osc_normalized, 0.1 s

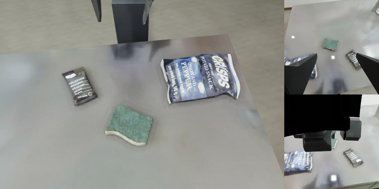R 391 -1 235, 70 -6 -71, -9 -100 0, 86. Camera 723 35 544, -45 1 -89, 2 100 0

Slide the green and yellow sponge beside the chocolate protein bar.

[0.110, 0.007, -0.113, 0.017, 0.055, -0.042, -1.00]
